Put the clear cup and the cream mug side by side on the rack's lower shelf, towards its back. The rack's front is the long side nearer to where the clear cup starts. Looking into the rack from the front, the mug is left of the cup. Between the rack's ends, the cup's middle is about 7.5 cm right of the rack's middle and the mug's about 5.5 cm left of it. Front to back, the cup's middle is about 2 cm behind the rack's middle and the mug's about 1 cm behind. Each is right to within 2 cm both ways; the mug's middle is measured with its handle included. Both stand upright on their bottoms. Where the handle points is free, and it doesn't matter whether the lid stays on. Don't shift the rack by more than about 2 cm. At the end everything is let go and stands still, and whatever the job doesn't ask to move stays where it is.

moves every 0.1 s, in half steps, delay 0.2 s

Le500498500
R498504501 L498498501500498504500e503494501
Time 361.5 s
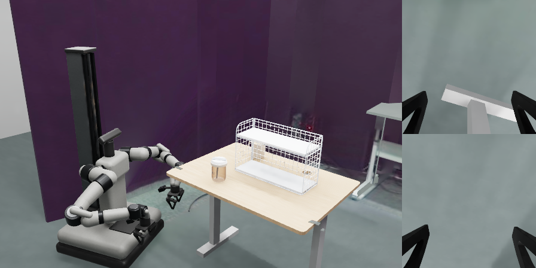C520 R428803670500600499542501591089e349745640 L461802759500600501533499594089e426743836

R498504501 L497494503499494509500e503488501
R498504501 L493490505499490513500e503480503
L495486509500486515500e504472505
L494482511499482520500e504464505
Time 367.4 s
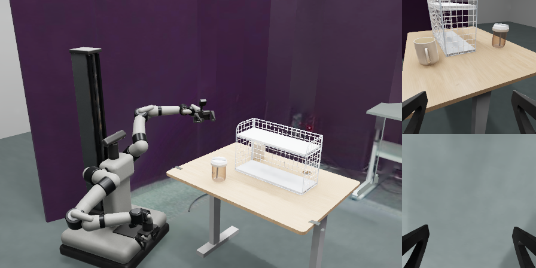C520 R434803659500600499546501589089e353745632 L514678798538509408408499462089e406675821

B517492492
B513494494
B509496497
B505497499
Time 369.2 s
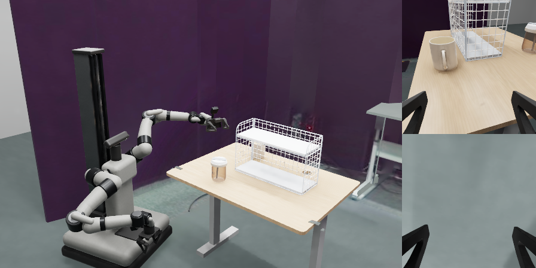C520 R436803653500600499548501588089e355745629 L537686782554508416416501446089e420679817

L537534476501492502500
L547534469500488500500
L556544460501488502500
L536542469502494504500
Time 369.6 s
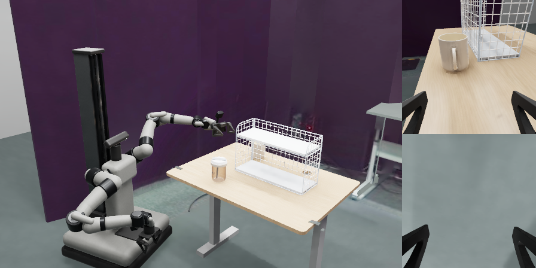C520 R436803653500600499548501588089e355745629 L546690776561507421421501439089e426683818

L533538476500492504500
L537528476501490502500
L535526470500494500500
L530536479502496504500
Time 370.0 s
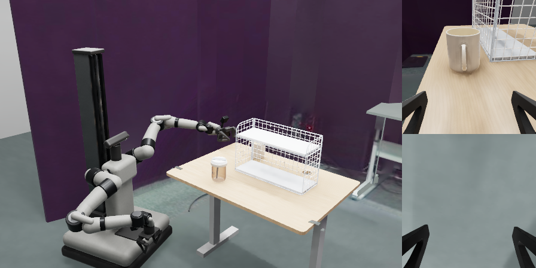C520 R436803653500600499548501588089e355745629 L555695770566507425425501434089e433690819

L525532483502496504500
L520518486
L515514490500496500500
L514514493
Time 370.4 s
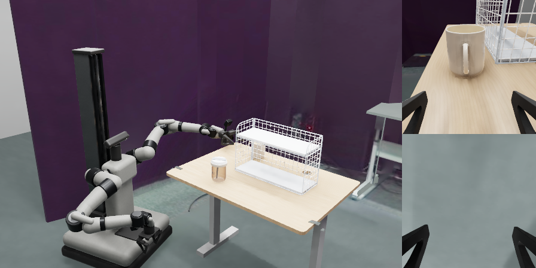C520 R436803653500600499548501588089e355745629 L558699766567508427426500432089e438697819

L512512492
L510510493
L510510498
L510512498
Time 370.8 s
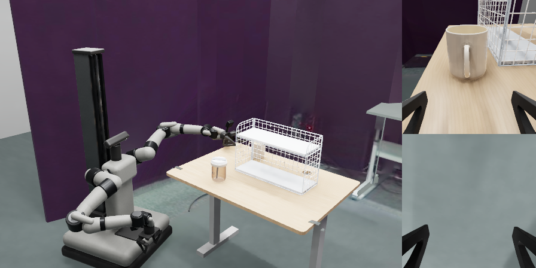C520 R436803653500600499548501588089e355745629 L561699764568508427427500432089e441702820

L509510496
L507510497
L504508500
L502502504
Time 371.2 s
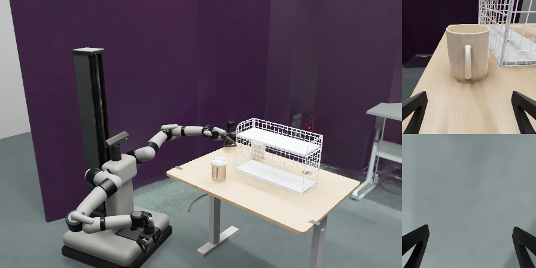C520 R436803653500600499548501588089e355745629 L562701763568508427427500432089e443706820

hold
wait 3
L517502485500500500488
L534502468500500500488
L540506450495502503479
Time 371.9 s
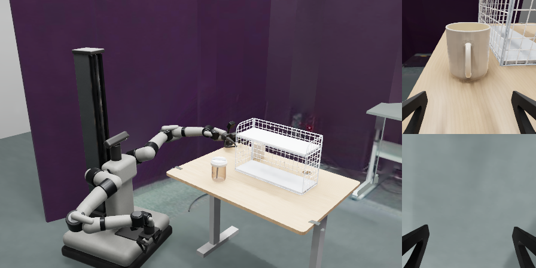C520 R436803653500600499548501588089e355745629 L563701764569510428428502431084e446710818

L534496442496504500487
L526476452496504495480
L519478460498504496488
L519492469500504500479
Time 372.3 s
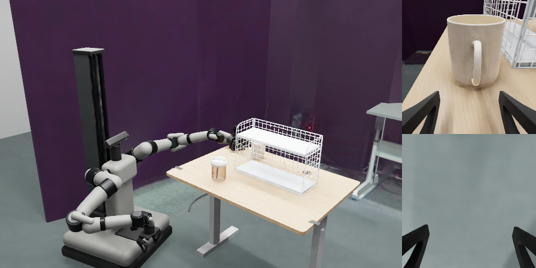C520 R436803653500600499548501588089e355745628 L571702756569509428428500430057e454719811

L518496467498504501487
L509496476498502501460
L499494485500502500465
L497496493502502499478
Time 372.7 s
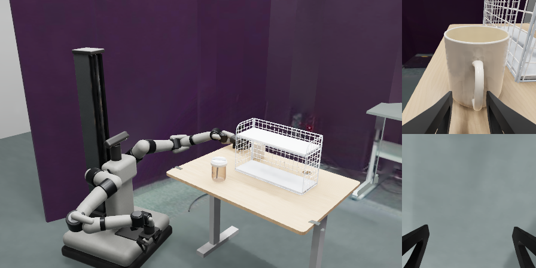C520 R436803653500600499548501588089e355745628 L575702752569509428428499431014e458719806

L497498495502502499495
L497498495500502500495
L497498495500502500495
L497486495
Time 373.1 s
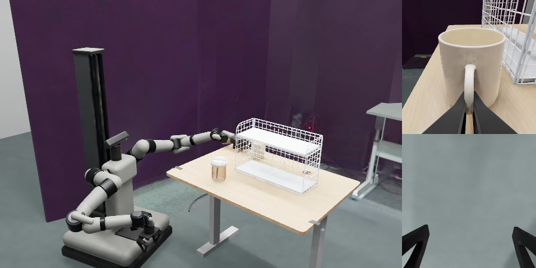C520 R436803653500600499548501588089e355745628 L575702751569509428428500431006e458718805

L498474496
L499454498
L497440499
L496448497
L496468495
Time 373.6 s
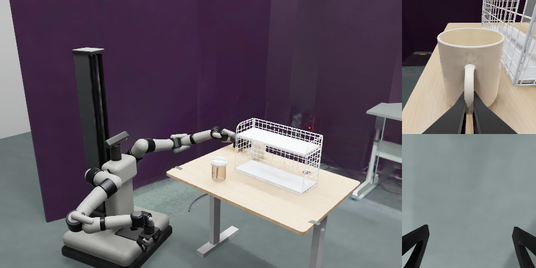C520 R436803653500600499548501588089e355745628 L575696752569511428428499431006e459716804

L498492496
hold
hold
L476498505499504498495
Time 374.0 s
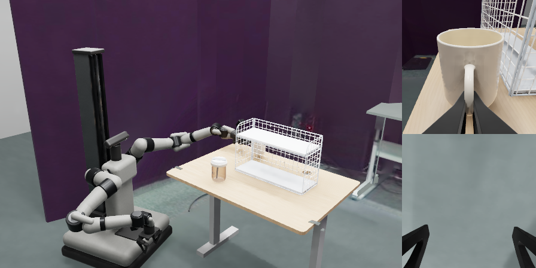C520 R436803653500600499548501588089e355745629 L574694751568510427427500432006e457714806

L452498512499510498495
L434496516499512498495
L432496519502512499495
L434496511502512499495
L437502499502514499495
